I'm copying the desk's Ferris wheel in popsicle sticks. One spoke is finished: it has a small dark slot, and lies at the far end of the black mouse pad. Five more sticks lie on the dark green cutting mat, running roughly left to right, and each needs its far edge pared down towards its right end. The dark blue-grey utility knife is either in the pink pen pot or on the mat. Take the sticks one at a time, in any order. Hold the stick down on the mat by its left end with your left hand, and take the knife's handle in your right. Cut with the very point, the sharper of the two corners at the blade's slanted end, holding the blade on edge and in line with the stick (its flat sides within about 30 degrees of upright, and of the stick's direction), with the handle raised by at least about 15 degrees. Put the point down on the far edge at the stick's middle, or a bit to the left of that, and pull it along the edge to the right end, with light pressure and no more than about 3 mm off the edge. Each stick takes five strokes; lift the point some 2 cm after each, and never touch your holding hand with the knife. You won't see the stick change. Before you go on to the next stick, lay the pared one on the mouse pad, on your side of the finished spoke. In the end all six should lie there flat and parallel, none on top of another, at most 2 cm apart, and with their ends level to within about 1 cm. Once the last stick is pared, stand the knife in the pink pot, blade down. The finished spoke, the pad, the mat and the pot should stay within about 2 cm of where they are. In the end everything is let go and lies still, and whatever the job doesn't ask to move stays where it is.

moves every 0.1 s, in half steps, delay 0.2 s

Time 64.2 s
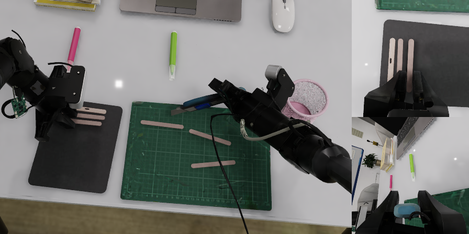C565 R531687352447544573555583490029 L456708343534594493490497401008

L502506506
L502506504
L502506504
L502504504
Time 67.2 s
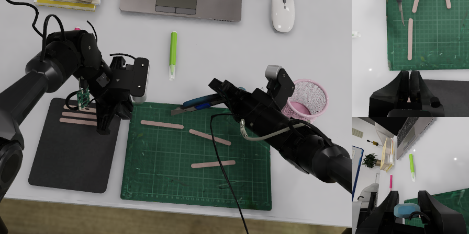C565 R531687352447544573555583490029 L488701345534594495487499401000

L525516513506496500500
L511508517508494500500
L505496520508494498500
L505492516508496498500
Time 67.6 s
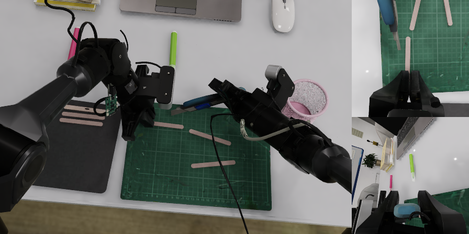C565 R531687352447544573555583490029 L497706343533594492486497401000

L503490514508496500500
L503488514508496498500
L503488512508498498500
L501488512508498500500
L501488510506498500500
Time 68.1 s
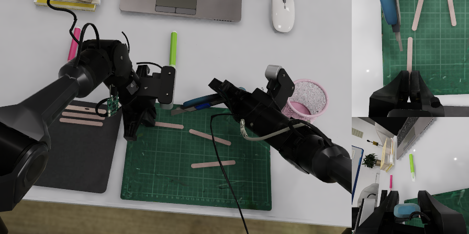C565 R531687352447544573555583490029 L497707344533594493487497401000

L500490508
L500490506
L500490504
L500492504
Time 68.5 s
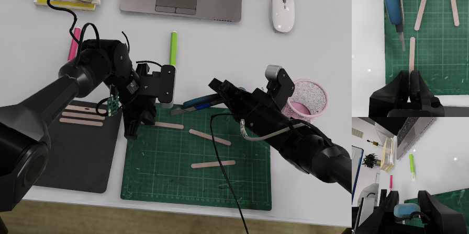C565 R531687352447544573555583490029 L497707345533594495488499401000

L502496502
hold
hold
hold
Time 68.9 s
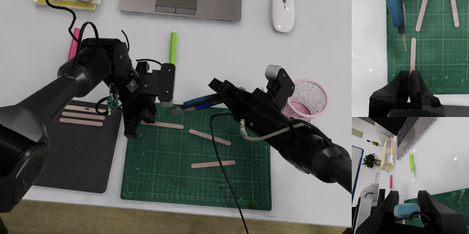C565 R531687352447544573555583490029 L497705345534594496488500401000

R498500500 L500508498
R496502500 L498516498496500500500
R492506500498498500490 L498524496494500502500
R488508503 L496530492492500502500
R484512505498498500490 L496532492492500502500
R482516503496496500490 L496530492492500502500
R484516503 L496528492492500502500
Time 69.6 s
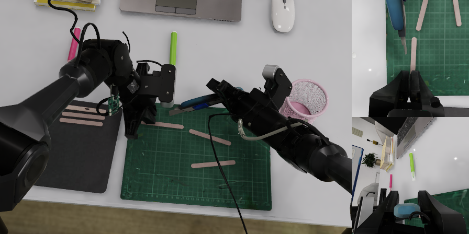C565 R530688352446544572555583490029 L497707345533594495488499401000

R484516503496496500490 L496526492492500502500
R486514503 L493536488490500505500
R488512503 L489544485488500505500
R490508501498498500490 L489550481486500507500
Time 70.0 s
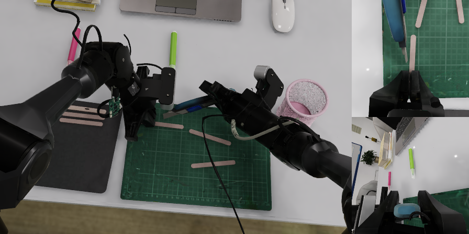C565 R527691352445546570556582490029 L497710345532594493488497401000

R492506500 L487558477484500507500
R496502502 L487556477484500507500
L487554479484500507500
L487554479484500507500
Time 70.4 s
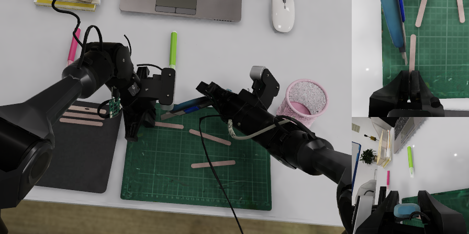C565 R526693353444547569556582489029 L497710345532594493488497401000

L487554477484500507500
L487554477484500507500
L487554479484500507500
L487554479484500507500
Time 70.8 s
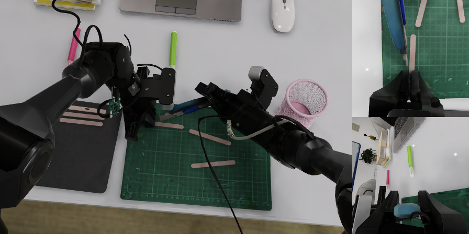C565 R525694353444547569556582489029 L497710345532594493488497401000

L487554479484500507500
L487554477486500507500
L487554477486500507500
R498504500498498498490 L487554479486500507500
R496510502 L487554479486500507500
R498512498 L487554477486500507500
R500516494 L487554477486500507500
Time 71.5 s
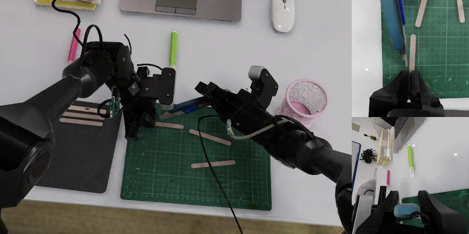C565 R525693353444546569556582490029 L497710345532594493488496401000

R509514490494502498490 L487554477486500507500
R517512485494502498490 L487554479486500507500
R535514480492508498490 L487554477486500507500
R553514479492512498490 L487554477486500507500
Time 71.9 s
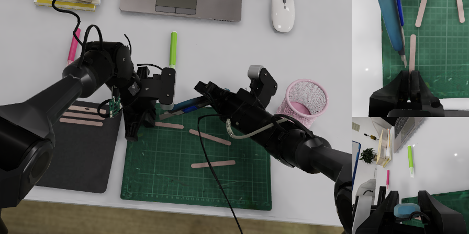C565 R525694353444547568556582490029 L497710345532594493488496401000

R563512479492514496490 L487554479486500507500
R565512479492514496490 L487554477486500507500
R565512481492516496490 L487554477486500507500
R565512483492516498490 L487554477486500507500
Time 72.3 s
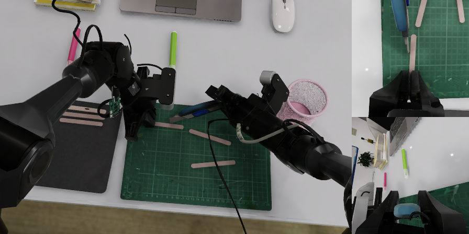C565 R532694351448549570556582485029 L497710345532594493488496401000

R549492483498512498490 L487554479486500507500
R533474484504508500490 L487554479486500507500
R493458490510498501490 L487554477486500507500
R466452498512490501490 L487554477486500507500
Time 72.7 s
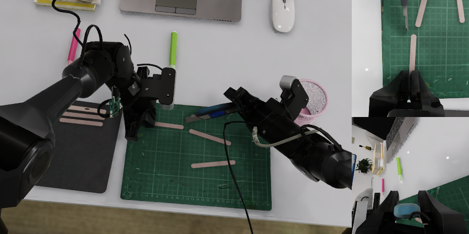C565 R540692349453549574554582481029 L497710345532594493488496401000

R436476507508484502490 L487554477486500507500
R415496518504480500490 L487554477486500507500
R429524520498484498490 L487554479486500507500
R449548515492488496490 L487554477486500507500
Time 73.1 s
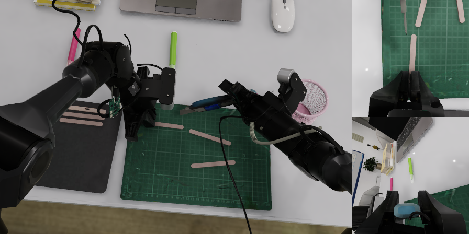C565 R534685350448542575554584490029 L497710345532594493488496401000

R474550509490494497490 L487554477486500507500
R488542507490498497490 L487554477486500507500
R496530502494500496490 L487554477486500507500
R498524500494500498490 L487554477486500507500
